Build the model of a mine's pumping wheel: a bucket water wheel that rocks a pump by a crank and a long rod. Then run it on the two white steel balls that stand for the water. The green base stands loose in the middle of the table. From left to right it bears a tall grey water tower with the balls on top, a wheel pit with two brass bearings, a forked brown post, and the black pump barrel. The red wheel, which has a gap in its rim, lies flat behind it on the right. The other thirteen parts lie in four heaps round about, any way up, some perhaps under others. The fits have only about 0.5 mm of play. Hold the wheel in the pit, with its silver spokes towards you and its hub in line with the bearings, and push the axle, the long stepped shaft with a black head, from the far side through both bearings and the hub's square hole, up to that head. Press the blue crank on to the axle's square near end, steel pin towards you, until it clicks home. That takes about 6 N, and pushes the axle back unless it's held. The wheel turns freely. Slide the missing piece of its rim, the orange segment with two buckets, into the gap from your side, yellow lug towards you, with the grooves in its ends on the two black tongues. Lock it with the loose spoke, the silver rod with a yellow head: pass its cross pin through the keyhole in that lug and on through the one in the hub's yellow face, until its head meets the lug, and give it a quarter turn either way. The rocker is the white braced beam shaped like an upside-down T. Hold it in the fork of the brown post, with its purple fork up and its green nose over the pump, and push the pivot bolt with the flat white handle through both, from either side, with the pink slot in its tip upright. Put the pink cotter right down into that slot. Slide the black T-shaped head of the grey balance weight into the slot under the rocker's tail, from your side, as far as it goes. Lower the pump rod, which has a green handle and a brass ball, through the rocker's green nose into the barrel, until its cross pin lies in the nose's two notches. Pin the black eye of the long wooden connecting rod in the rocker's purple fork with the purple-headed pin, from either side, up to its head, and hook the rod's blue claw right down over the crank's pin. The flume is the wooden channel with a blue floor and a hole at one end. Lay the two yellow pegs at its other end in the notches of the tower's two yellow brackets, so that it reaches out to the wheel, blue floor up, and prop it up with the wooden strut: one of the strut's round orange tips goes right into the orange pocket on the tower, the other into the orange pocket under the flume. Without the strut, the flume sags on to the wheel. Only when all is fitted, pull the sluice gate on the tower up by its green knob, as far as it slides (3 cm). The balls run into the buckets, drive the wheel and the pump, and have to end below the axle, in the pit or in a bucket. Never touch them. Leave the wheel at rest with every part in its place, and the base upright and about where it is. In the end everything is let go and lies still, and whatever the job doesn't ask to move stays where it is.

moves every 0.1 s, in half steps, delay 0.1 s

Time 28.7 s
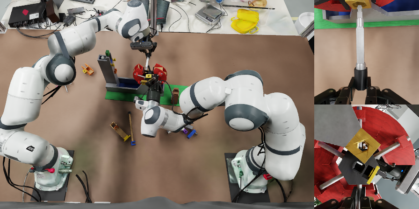C563 R500723408509499600436423505008e571634323 L489736456517599499402517510023e398657367

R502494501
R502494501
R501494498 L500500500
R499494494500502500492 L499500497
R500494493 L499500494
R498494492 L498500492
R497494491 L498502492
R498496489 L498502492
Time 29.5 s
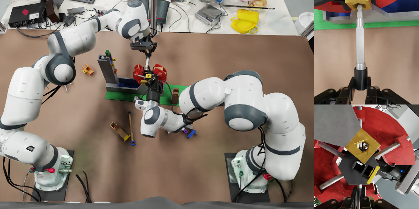C563 R500723408509498600435424505008e571634323 L489735456516599499402517511023e398657367

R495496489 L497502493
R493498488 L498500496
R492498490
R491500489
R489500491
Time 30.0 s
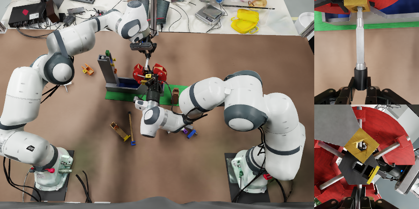C563 R500723408510498600435424505008e571634323 L489736455516599499402516511023e397656367

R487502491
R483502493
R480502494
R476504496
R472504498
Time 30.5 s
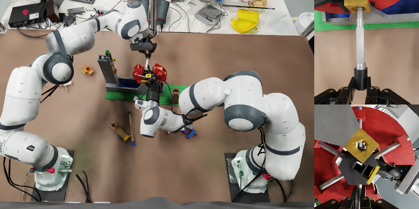C563 R500722408510498599435424505008e571634323 L489736455517599499402517510023e396655367

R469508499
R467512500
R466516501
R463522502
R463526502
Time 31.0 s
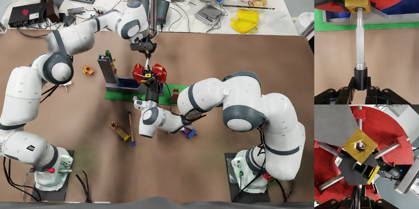C563 R499722408511497599435424505008e570635322 L489735455517599499402517510023e396655367

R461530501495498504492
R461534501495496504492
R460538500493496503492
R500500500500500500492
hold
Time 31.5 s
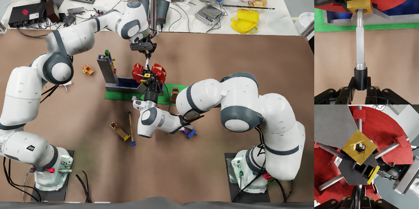C563 R498722408512495599435424504008e569637323 L489735455517599499402517510023e396655367

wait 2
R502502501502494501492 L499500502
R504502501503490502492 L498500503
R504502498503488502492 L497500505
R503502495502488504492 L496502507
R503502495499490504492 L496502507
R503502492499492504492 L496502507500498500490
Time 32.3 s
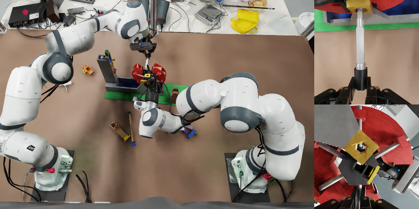C563 R499722408510493599434425501008e569637322 L488735455517599499402517510023e396655367

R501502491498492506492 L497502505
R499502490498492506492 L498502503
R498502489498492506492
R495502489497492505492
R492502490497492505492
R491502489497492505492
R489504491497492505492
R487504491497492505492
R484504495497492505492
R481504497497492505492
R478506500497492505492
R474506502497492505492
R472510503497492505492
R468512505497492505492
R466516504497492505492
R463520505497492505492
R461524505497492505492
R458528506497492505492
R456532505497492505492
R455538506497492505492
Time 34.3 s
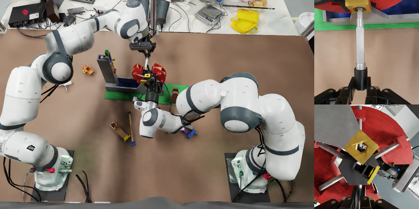C563 R499722408509493599434425501008e569637322 L488736455517599499402517509023e396655367

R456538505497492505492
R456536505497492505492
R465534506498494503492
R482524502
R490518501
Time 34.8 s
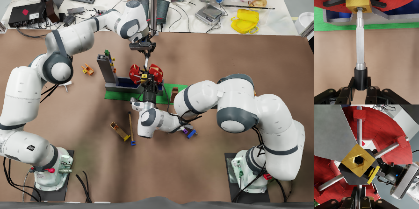C563 R494725409507493600435424500008e567640323 L488736456517599499402517509023e396655367

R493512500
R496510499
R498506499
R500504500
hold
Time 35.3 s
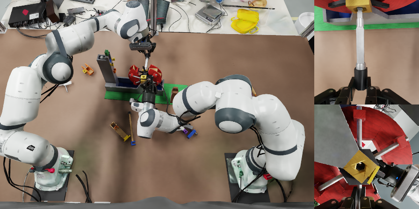C563 R493727409507494600435424499008e566641323 L488736456517599499402517509023e396655367

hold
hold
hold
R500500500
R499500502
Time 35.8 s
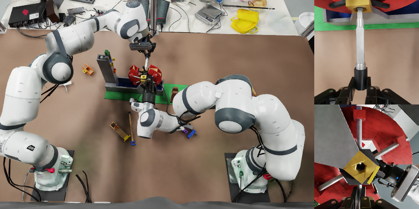C563 R493727409506494600435424499008e566641323 L488736456517599499402517509023e396655367

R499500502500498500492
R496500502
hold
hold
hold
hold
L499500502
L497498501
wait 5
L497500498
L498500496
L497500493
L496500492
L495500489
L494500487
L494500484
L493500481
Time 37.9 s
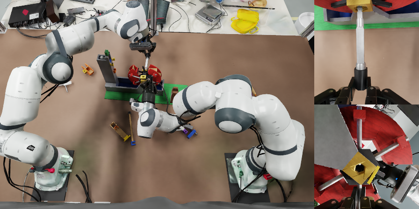C563 R492727409505494600435424499008e566641323 L488736456517598499402517509023e396655367

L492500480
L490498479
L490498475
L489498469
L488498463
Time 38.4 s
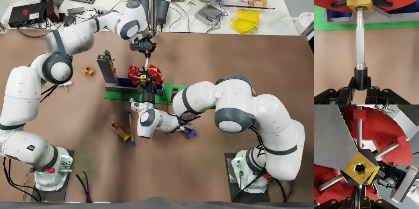C563 R492727409505494600435424499008e566641323 L488736456518598500402518510023e396655367

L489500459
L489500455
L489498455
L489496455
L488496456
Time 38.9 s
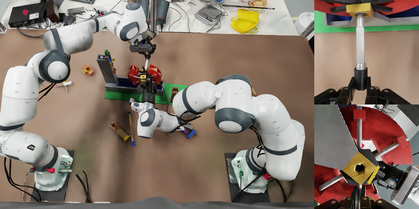C563 R492727409505494600435424499008e566641323 L488736453517599500402517510023e394652367

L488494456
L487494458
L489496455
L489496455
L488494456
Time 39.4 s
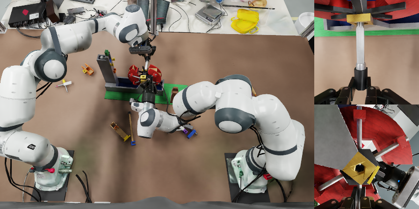C563 R492727409505494600435424499008e566641323 L488736450517599500402517510023e392649366

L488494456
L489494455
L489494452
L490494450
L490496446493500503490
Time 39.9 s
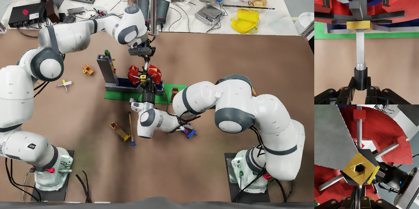C563 R492727409505494600435424499008e566641323 L487736447517598501402517510023e391646365

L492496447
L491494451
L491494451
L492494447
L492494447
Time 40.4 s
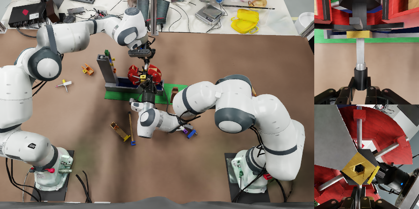C563 R492727409505494600435424499008e566641323 L487736444517599500402517510023e390644364

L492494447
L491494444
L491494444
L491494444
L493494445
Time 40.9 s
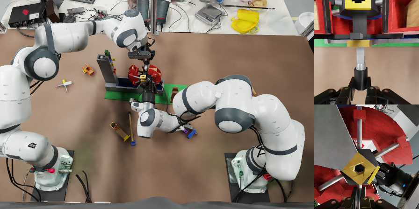C563 R492727409505494600435424499008e566641323 L487736441517599500402516510023e388641363

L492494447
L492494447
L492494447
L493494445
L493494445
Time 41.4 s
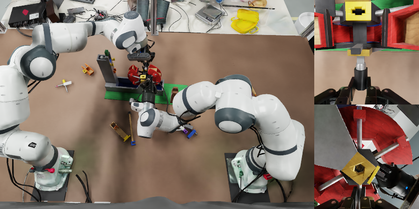C563 R492727409505494600435424499008e566641323 L486736437516599499402516510023e387639362

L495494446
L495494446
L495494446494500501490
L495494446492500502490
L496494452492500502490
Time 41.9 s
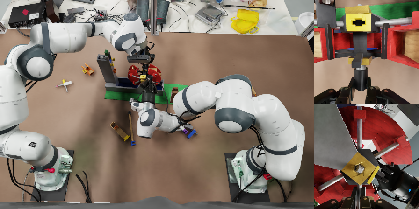C563 R492727409505494600435424498008e566641323 L486736434516599499402516510023e386637361

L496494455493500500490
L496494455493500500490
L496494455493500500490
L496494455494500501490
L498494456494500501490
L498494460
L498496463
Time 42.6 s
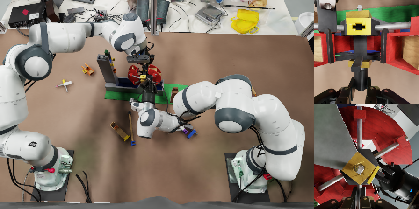C563 R492727409505493600435424498008e566641323 L486736433517599498402517509023e386636360

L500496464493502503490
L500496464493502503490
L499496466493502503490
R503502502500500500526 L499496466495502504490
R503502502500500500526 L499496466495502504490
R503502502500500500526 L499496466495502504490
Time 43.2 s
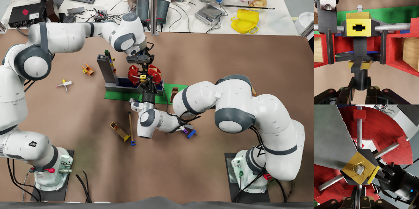C563 R492727409506493600435424498014e566641323 L486736432517599498402517509023e385636360

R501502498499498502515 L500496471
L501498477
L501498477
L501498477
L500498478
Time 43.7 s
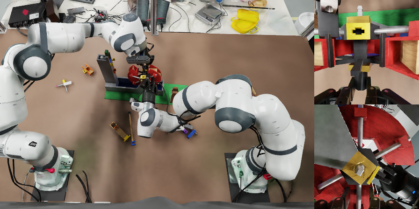C563 R493727410506493600435424499034e566641324 L485736431516599497402517509023e385635360

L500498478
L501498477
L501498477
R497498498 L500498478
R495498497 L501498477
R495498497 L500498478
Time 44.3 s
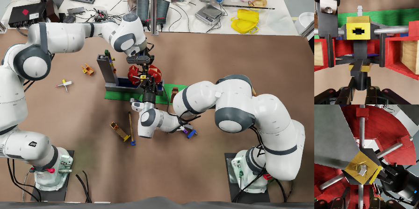C563 R493727410506494600436423499034e566641324 L485736431516599497402517509023e385635360

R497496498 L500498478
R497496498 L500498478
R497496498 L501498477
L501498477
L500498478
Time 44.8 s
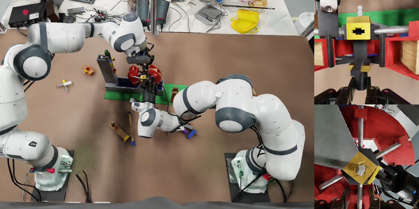C563 R493727409505494600436423499034e566641323 L485736431516599497402517509023e385635360

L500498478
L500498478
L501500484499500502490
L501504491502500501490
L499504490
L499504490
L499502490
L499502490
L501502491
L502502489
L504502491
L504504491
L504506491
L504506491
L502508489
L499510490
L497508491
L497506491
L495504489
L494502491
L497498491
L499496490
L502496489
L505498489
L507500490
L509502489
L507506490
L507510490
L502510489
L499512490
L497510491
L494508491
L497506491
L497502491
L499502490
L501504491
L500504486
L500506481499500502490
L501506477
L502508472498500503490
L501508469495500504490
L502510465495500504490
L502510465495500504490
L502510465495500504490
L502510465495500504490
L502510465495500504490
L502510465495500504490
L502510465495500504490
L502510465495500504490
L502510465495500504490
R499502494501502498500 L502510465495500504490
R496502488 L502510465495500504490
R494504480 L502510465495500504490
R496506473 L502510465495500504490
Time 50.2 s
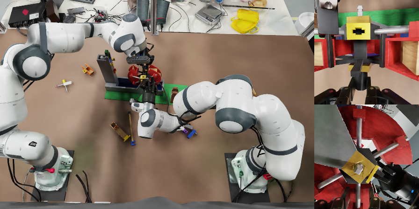C563 R492726408505493600435424498034e566641323 L485736431517599498402517509023e385635360

R498508467 L502510465495502504490
R502508465 L502510465495502504490
R504510457 L502510465495502504490
R507512449 L502510465495502504490
R517514434491506503500 L502510465495502504490
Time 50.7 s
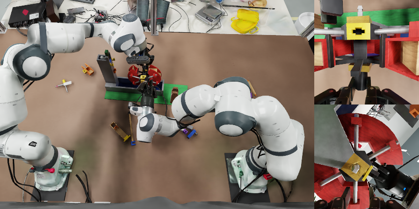C563 R490726403504492600435424496034e565641321 L485736431517599498402517509023e385635360

R525516423484508506500 L502510465495502504490
R543514423471510515500 L502510465495502504490
R556506429461512522500 L502510465495502504490
R570496438455514528500 L502510465495502504490
R575492444451514530500 L502510465495502504490
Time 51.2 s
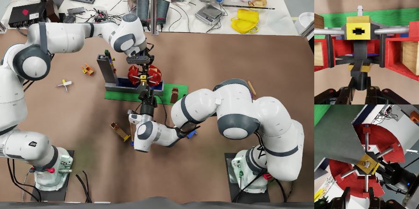C563 R493730390509504599439421509034e566638318 L485736431517599498402517509023e385635360

R580492447449516531500 L502510465495502504490
R581494446449516534500 L502510465495502504490
R581498443450518532500 L502510465495502504490
R578498439452520533500 L502510465495502504490
R577500438453522531511 L502510465495502504490
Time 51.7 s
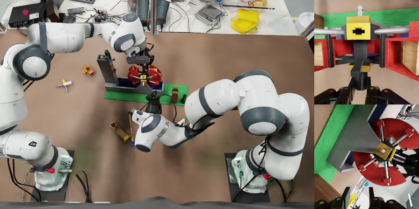C563 R503731381517535592454420539034e578625317 L485736431517599498402517509023e385635360

R575498437454524530511 L502510465495502504490
R575498437454526530510 L502510465495502504490
R575496437455526528500 L502510465495502504490
R572494438456526526500 L502510465495502504490
R572492438457526525500 L502510465495502504490
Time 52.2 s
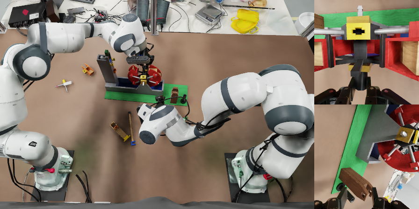C563 R513733370523563574475430567045e591615314 L485736431517599498402517509023e385635360

R572492438457528522500 L502510465495502504490
R570492438457528522500 L502510465495502504490
R569490440458528520500 L502510465495502504490
R569490440460530521500 L502510465495502504490
R567490441461530520500 L502510465495502504490
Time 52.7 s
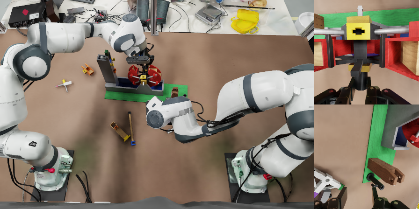C563 R524734359527584548497451587045e602609308 L485736431517599498402517509023e385635360

R567490441462532518500 L502510465495502504490
R566490443463532516500 L502510465495502504490
R564490446464534515500 L502510465495502504490
R546490466475524512500 L502510465495502504490
R543490471478522512500 L502510465495502504490
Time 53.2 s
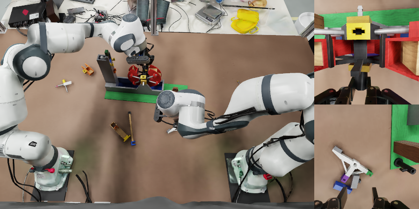C563 R535734347528594518518476596045e610605302 L485736431517599498402517509023e385635360

R540492469479522510500 L502510465495502504490
R540492469477522509500 L502510465495502504490
R533490479486518507500 L502510465495502504490
R533486483487516506500 L502510465495502504490
R531486482488514504500 L502510465495502504490
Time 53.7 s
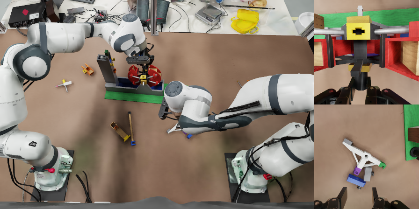C563 R539735342526597502529490595045e614604300 L485736431517599498402517509023e385635360

R531484482488514504500 L502510465495502504490
R530484484489514505500 L502510465495502504490
R530484484489514505500 L502510465495502504490
R530484484491512503500 L502510465495502504490
R526484486492512504500 L502510465495502504490
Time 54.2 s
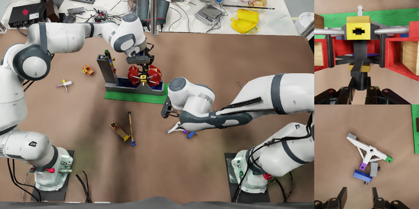C563 R542735339525596493535498594045e615604300 L485736431517599498402517509023e385635360

R521486490495508504500 L502510465495502504490
R518486495498506503500 L502510465495502504490
R517484497498506503500 L502510465495502504490
R514484497499506504500 L502510465495502504490
R513484499499506504500 L502510465495502504490
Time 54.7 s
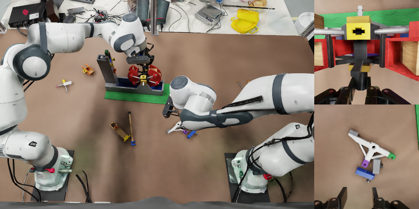C563 R544735338525596489537501593045e616604299 L485736431517599498402517509023e385635360

R512486501 L502510465495502504490
R510488499 L502510465495502504490
R507494497 L502510465495502504490
L502510465495502504490
R498504496 L502510465495502504490
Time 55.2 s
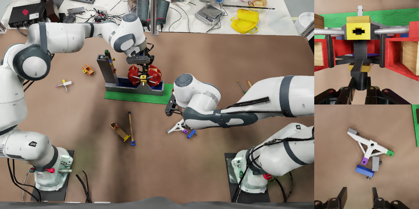C563 R546733338523597489539501592045e619603296 L485736431517599498402517509023e385635360

R496504499 L502510465495502504490
R494504501 L502510465495502504490
R493504503 L502510465495502504490
R494504501 L502510465495502504490
R494504501 L502510465495502504490
R494504501 L502510465495502504490
R494504501 L502510465495502504490
R494504501 L502510465495502504490
R494504501 L502510465495502504490
R494504501 L502510465495502504490
R494504501 L502510465495502504490
R493502503 L502510465495502504490
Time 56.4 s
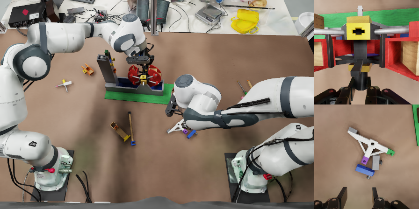C563 R546733337523597489539501592045e619603295 L485736431517599498402517509023e385635360

R493502503 L502510465495502504490
R494500501 L502510465495502504490
L502510465495502504490
L502510465495502504490
L502510465495502504490
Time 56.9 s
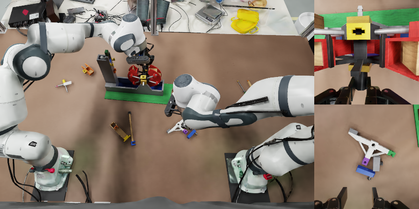C563 R545734338523597488539502592045e618604297 L485736431517599498402517509023e385635360

L502510465495502504490
R482500524508488503500 L502510465495502504490
R461498548516478508500 L502510465495502504490
R460498553516474508500 L502510465495502504490
R450498561519468508500 L502510465495502504490
R446498567521462509500 L502510465495502504490
R456498555517468507500 L502510465495502504490
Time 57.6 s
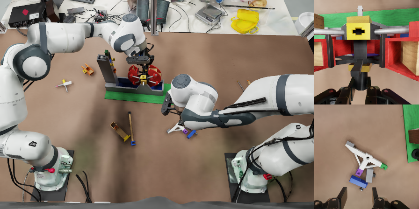C563 R538733345518598499528496596045e617604298 L485736431517599498402517509023e385635360

R452496555517464507500 L502510465495502504490
R446494556520460506500 L502510465495502504490
R438490557524454507500 L502510465495502504490
R433488554526450508500 L502510465495502504490
R434486545524448507500 L502510465495502504490
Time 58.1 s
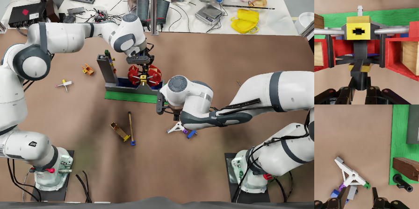C563 R528732355510598515506484599045e614604301 L485736431517599498402517509023e385635360

R437486537523448505500 L502510465495502504490
R441486531524448504500 L502510465495502504490
R444486523524446504500 L502510465495502504490
R448488514523446501540 L502510465495502504490
R452488507523446501540 L502510465495502504490
